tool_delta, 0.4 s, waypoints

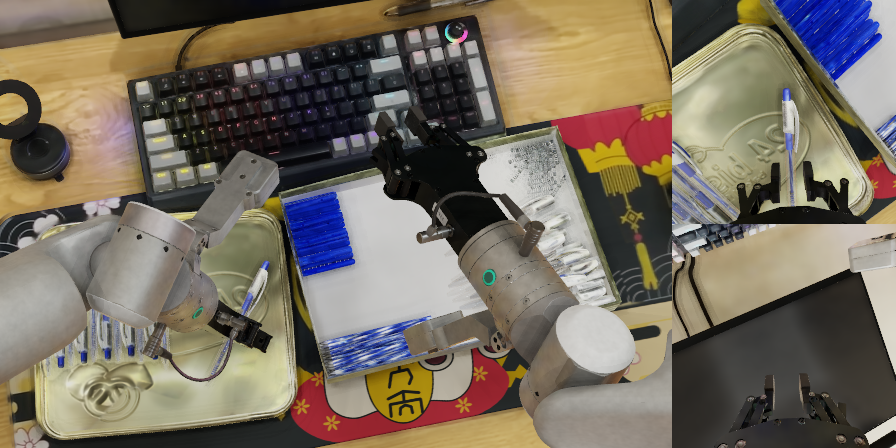R 56 832 378, -45 27 85, -87 -35 -35, 23. L -105 1060 261, 19 98 4, 90 -15 -40, 22. Camera 1075, 0 94 33, 100 0 0

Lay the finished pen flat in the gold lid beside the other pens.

R500500500500500500501 L501501481500500500501
